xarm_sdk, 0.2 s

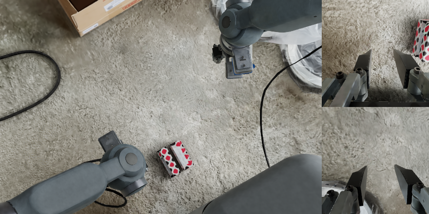R 374 -251 122, 0 1 -100, 37 93 1, 39. L 223 125 129, -2 0 -100, 3 -100 0, 30. Camera 140 84 1476, 15 -8 -99, -48 -88 0
right.set_servo_cartesian([374.4, -250.8, 121.9, 179.7, -0.2, 158.2])
right.set_gripper_position(328)
left.set_servo_cartesian([223.0, 125.3, 128.6, 179.8, 0.9, 1.7])
left.set_gripper_position(248)

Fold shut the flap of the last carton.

right.set_servo_cartesian([374.4, -250.6, 121.9, 179.7, -0.2, 158.2])
right.set_gripper_position(335)
left.set_servo_cartesian([224.4, 135.2, 130.8, 179.7, 0.8, 1.5])
left.set_gripper_position(239)
